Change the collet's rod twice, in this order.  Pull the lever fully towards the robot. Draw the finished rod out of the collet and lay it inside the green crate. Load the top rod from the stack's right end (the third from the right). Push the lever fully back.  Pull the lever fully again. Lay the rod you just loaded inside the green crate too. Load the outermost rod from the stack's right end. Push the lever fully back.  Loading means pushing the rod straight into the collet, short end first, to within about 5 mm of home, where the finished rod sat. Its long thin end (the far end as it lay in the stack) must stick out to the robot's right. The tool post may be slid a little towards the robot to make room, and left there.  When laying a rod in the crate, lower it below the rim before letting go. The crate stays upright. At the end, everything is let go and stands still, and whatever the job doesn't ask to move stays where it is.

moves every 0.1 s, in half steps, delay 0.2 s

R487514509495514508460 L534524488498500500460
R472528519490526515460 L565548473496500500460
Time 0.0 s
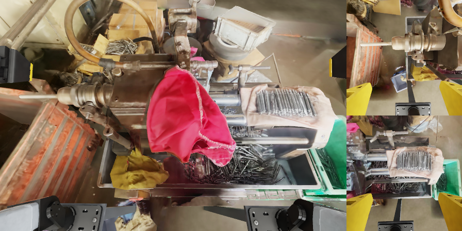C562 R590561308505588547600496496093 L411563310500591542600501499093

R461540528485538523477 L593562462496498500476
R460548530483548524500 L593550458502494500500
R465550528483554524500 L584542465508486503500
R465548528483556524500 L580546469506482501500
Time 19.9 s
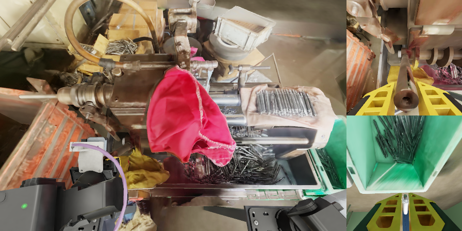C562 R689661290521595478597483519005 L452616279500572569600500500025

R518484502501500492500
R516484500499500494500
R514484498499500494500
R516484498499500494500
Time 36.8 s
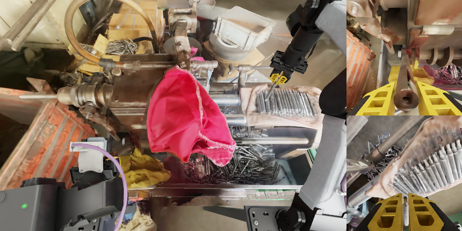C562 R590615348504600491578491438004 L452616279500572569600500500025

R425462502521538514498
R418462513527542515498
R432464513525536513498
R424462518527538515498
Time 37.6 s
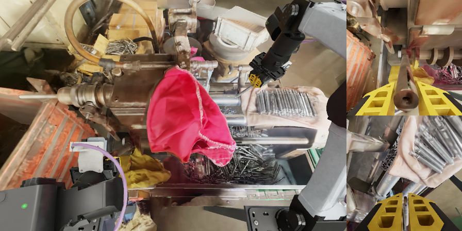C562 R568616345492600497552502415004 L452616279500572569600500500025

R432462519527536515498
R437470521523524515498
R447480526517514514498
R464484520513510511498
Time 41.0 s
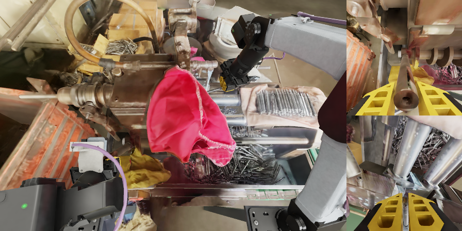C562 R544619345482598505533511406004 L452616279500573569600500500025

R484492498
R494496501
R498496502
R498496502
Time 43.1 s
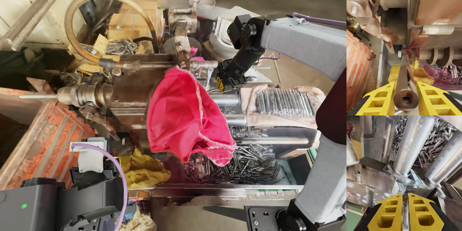C562 R542619345481598506536513407004 L452616279500573569600500500025

R489494487498492498497
R487494487498492496497
R485494486498494496497
R482494484498496496497
R480494484
R480496484496498498497
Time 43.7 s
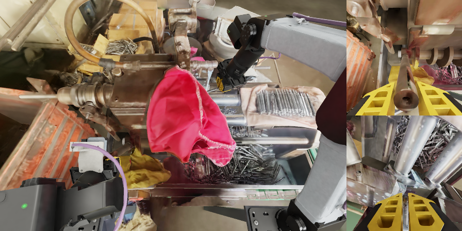C562 R542619345482598507536513408004 L452616279500573569600500500025

R487500487496500500497
R491502489494502501497
R493502491494504501497
R493502491
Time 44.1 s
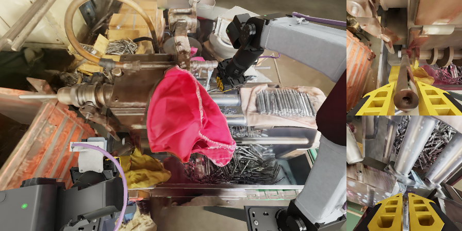C562 R542619345483598507536513408004 L452616279500573569600500500025

R493502491
R493502491
R493502493
R493502493
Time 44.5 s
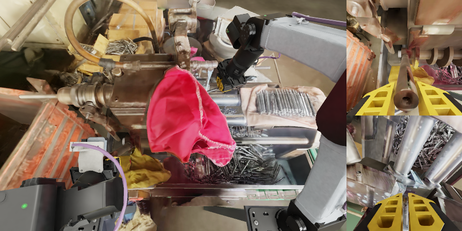C562 R542619345484598507535512407004 L452616279500573569600500500025

R493502493
R493502493
R493502493
R493502493
R493502493
R492502495
R492502495
R492502495
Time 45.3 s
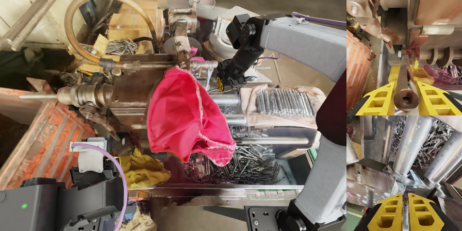C562 R542619345484598506534511407004 L452616279500573569600500500025

R492502495
R492502495
R492502495
R494502495
R494502495
R494502495
R494502495
R497502490494506499508
R500502484490514497500
R502504478486522496500
R503504476484528496500
R501502472482532500500
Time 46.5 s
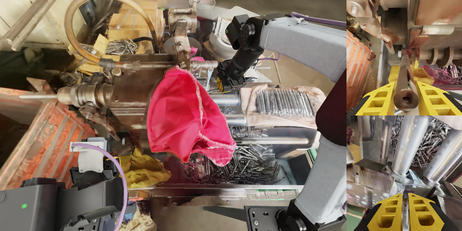C562 R542619343485599504529509405004 L452616279500573569600500500025

R499500470479536504500
R499500474481528504500
R499500476481526510500
R499500476480526514500
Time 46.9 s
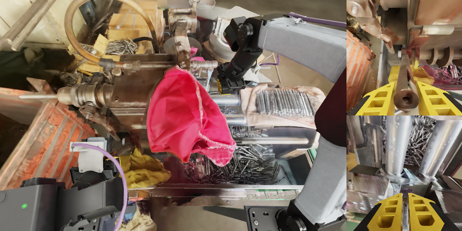C562 R541619340486599499515502401004 L452616279500573569600500500025

R501500476478526516500
R498498482479524522500
R498498486479524526500
R499498492483518526500
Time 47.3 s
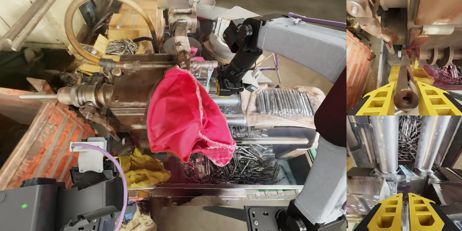C562 R540619338481598495505496400004 L452616279500573569600500500025

R499496494485514527500
R500494498490510521500
R502494498494508515500
R506492501497506512500
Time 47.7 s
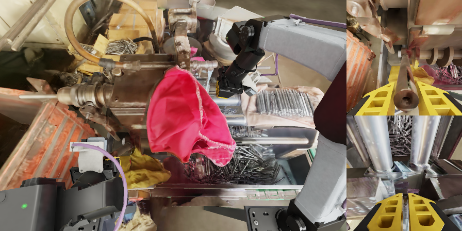C562 R539620337473596490500490401004 L452616279500573569600500500025

R506492501497506512500
R506494501497506510500
R508494501497504510500
R510494503497504508500
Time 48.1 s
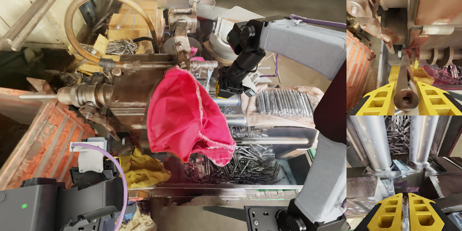C562 R538620337471595489499489401004 L452616279500573569600500500025

R510494501497504508500
R510494501497504508500
R510494503497504508500
R510494501497504508500
R510494501497504508500
R510494503497504508500
R487484505500504516500
R465476508501502526500
R449476508503502527500
R437476509505500525500
R432478511508500521500
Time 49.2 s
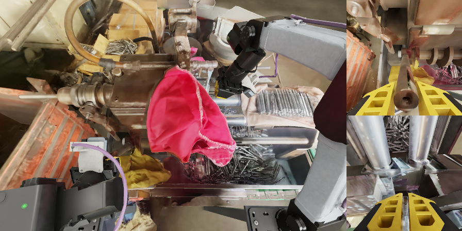C562 R537619337468594489499488401004 L452616279500573569600500500025

R439480509508500517500
R453482509505502513500
R461482508505504511500
R461482506505502513500
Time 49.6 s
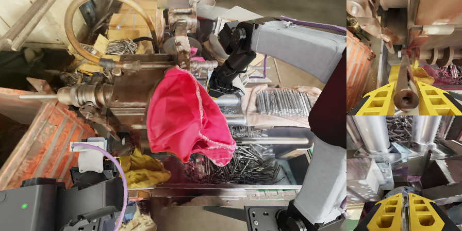C562 R529619337463593491501491400004 L452616279500573569600500500025

R459482508505500513500
R467486506505500511500
R473488505505498509500
R479490506503500508500
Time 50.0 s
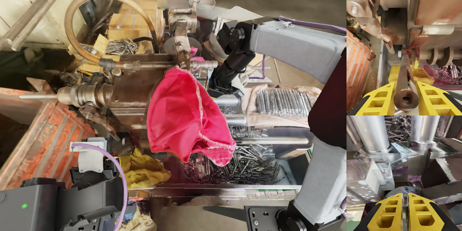C562 R529619337464593492498490400004 L452616279500573569600500500025

R483492506503500506500
R489496505504500504500
R495498506502502502500
R494498503
R493498505
R494498503
R494498503
R494498503
R494498503
R494498503
R494498503
R494498503
R494498503
R496498504
R496498504
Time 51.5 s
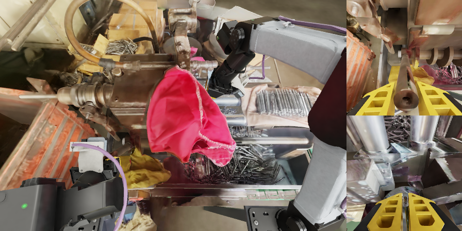C562 R529619337465593492497490401004 L452616279500573569600500500025

R496498504
R496498504
R500500502502500500514 L501492510490500501490
R504500500500500500513 L500486520477502504490
R510502501498500498507 L502480532470504503490
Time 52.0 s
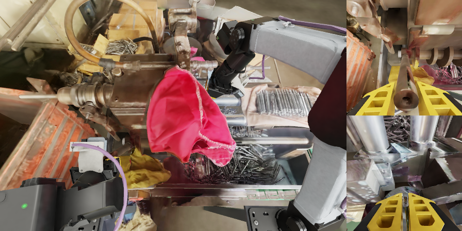C562 R528618337464593492497490400009 L452616279500573568600500500025

R528504501496504496500 L503476543470504503490
R530504499495504493500 L505478547472506501490
R530504499495504493500 L505480549472506501490
R530504499495504493500 L503484545476506501490
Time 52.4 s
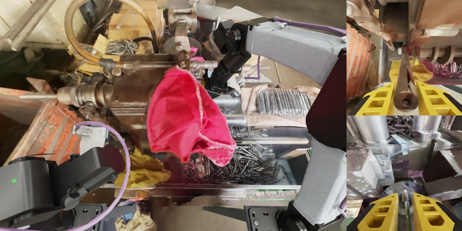C562 R525618337462592493499492400016 L452613284499584554600500501025

R530504499495504493500 L504486541480506502490
R538488500499504492500 L504490535484506500490
R546470501503504490500 L503492530486506500490
R554452500509502489500 L503494527488506501490
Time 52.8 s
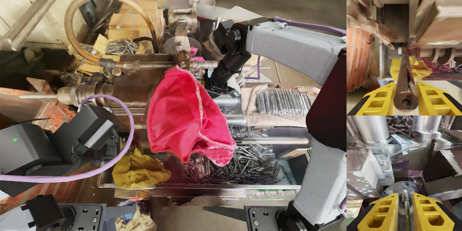C562 R525618337462592493499492400016 L452611291499591542600501501025

R562436503515500488500 L503496525490506501490
R556434504519500488500 L504498519494506499490
R557436508522498486500 L502498516496506500490
R558446506522498486500 L502498516496504500490
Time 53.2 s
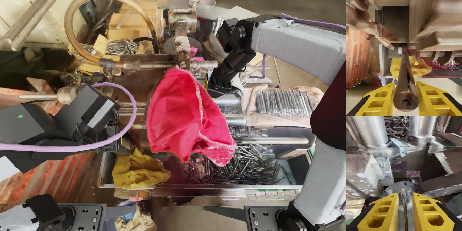C562 R528614337462592494497493400016 L452610294499593536600501501025

R556462506516498486500 L502498516496504500490
R552474506514500485500 L502498516496506500490
R546484503512500485500 L504498519496504500490
R538494502510500487500 L502498516
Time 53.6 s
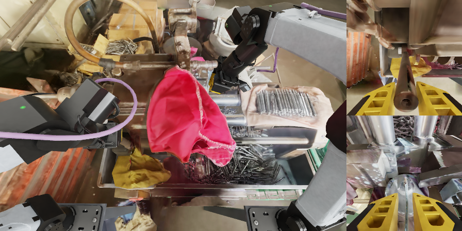C562 R531608338463593500498499400016 L452610295499594533600501501025

R532498504507500489500 L502498514
R529502507507500491500 L502500514
R525504509507500491500 L502500514
R523510511507500493500 L502500514
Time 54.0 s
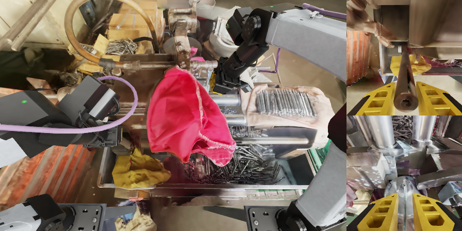C562 R531609337463593499498498400016 L452610295499595530600501500025

R523514511505500492500 L503500512
R523514513505500492500 L503500512
R523512513505500492500 L501500512
R523512513505500492500 L501500512
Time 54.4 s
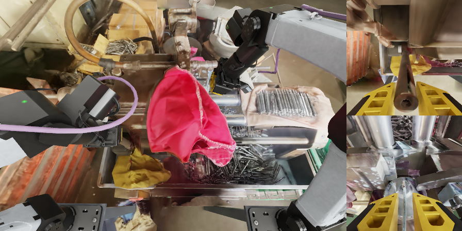C562 R531610337464593498498497400016 L452610295499595530600501500025

R523512513505500492500 L503500512
R523512513505500491500 L503500512
R523512511505500492500 L503500512
R519510508505500492500 L501500512
R517510506503500492500 L503500512
R515506506503500494500 L503500512
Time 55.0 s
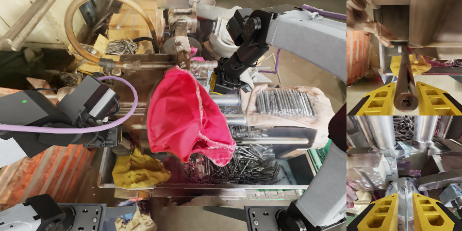C562 R532610337464593499497498400016 L452610295499595530600501500025

R513504506503500494500 L503500512
R513504506503500494500 L501500512
R513504506503500494500 L501500512
R513506506503500494500 L501500512
R513506506503500494500 L503500512
R513504506503500494500 L503500512
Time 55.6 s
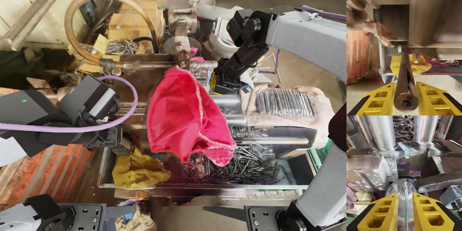C562 R532610337464593500497499400016 L452610295499595530600501500025

R511504505 L503500512504504500490
R511504505 L501500512504504500490
R511504505 L501500512506504501490
R511504505 L503500512506502501490
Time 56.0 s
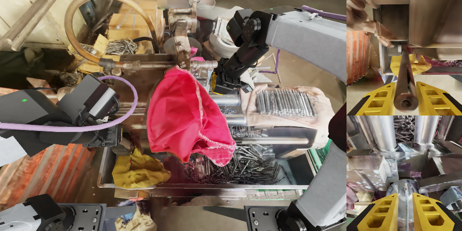C562 R533610337465594500497499400016 L452610295499596529600501500025

R511504505 L503500512506502501490
R510504503 L501500512506502501490
R506502503 L503500512506502501490
L503500512506502501490
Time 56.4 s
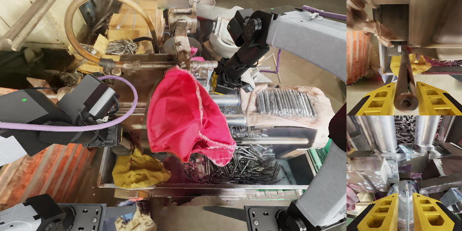C562 R534611338466594500497499400016 L452610295499596529600501500025

L501500512506502501490
L501500512506502501490
R494506499 L501502494516502500490
R488512499498498502500 L500504478526502501490
R484516498 L496510463536500500490
R482522496496498504500 L495512453540498500490
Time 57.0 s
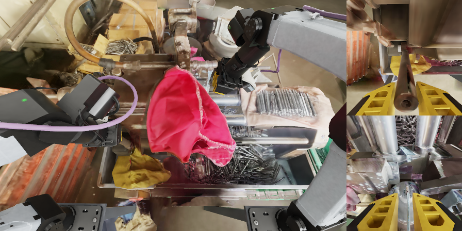C562 R534611338466594501497500400016 L452610294499595532600501499025

R481522494496498504500 L495514453538498498490
R477522493494498503500 L495514457536496500490
R473522493493498505500 L496514461534496500490
R469522490493498505500 L496512465530496499490
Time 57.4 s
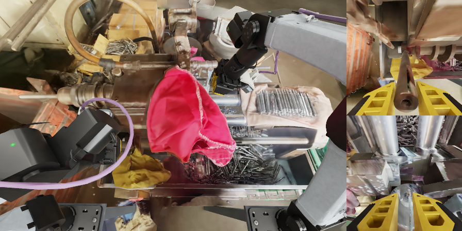C562 R534613339467594500497499400016 L452612286500588548600501498025

R473514493495498506500 L496508479522496498490
R471512491495500508500 L496506483520496498490
R471514489493500507500 L496506483520498498490
R473514489493500507500 L495504487518496498490
